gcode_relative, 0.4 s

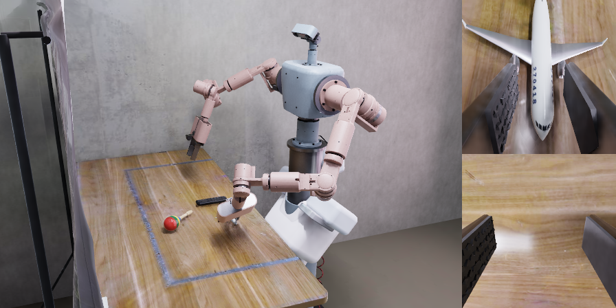R 490 -255 142, 36 0 -93, -1 -100 0, 62. L 448 217 29, -16 -70 -69, -97 0 23, 31. Camera 983 1680 873, -32 -88 -34, -94 34 0

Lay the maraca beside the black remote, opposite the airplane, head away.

T1 G91 G1 X0.0 Y0.0 Z0.0 A0.0 B0.0 C0.0 S62.2
T2 G91 G1 X4.2 Y5.4 Z9.4 A-0.1 B-0.6 C0.0 S34.3
